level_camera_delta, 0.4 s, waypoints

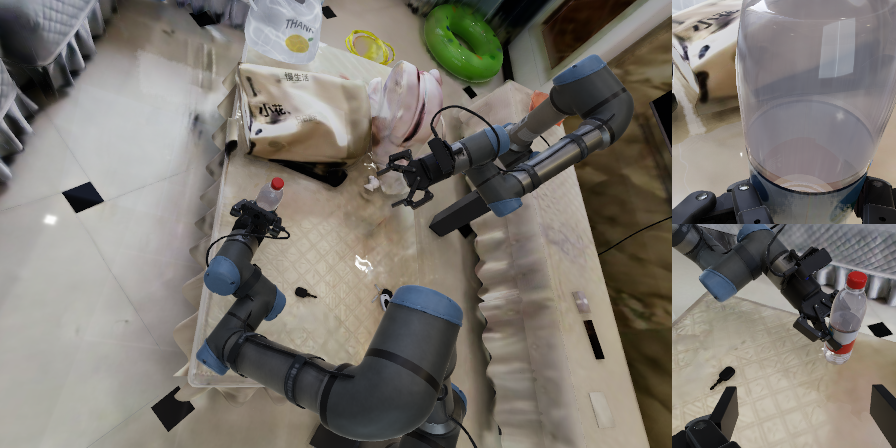R 407 663 437, -75 57 -33, -41 0 91, 87. L 148 878 447, 33 42 84, 93 0 -36, 52. Camera 957, 35 84 41, 92 -38 0

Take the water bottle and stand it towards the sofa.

R500500500500500500501 L499499499501500500535
